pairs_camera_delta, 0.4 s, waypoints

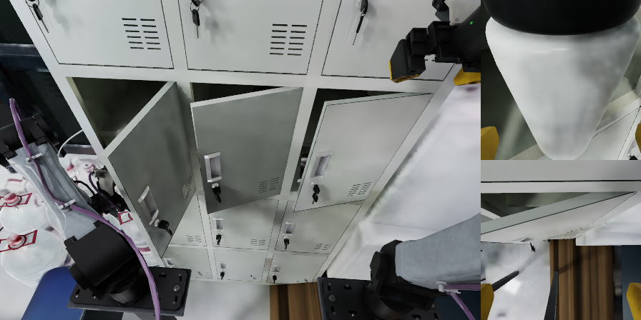R 321 -142 435, 3 25 97, 100 5 -4, 93. L -343 68 819, 53 -48 70, 84 43 -34, 92. Camera 525, 2 -68 -73

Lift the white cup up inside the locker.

R: position x=+0 y=+0 z=+0 | L: position x=+21 y=-25 z=+27 rotation rx=+2.5 ry=+3.1 rz=+2.1 grip=+1
